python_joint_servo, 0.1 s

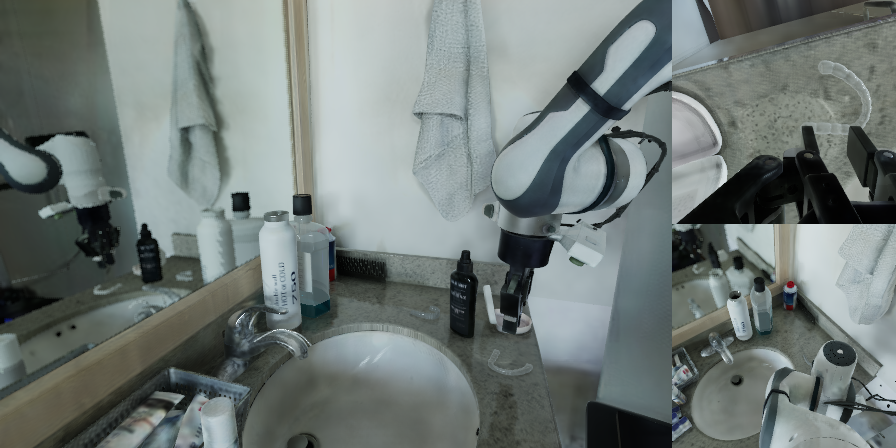R joints -55 -22 29 -162 19 144 -40, 323 -180 75, 4 -1 -100, 7 100 0, 26. Camera 264 448 402, 54 -81 -25, -84 -55 -3
arm.servo_j([-0.961, -0.385, 0.499, -2.826, 0.328, 2.511, -0.704])
arm.gripper.move(0.026)

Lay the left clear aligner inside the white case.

arm.servo_j([-0.944, -0.394, 0.547, -2.833, 0.343, 2.486, -0.611])
arm.gripper.move(0.027)
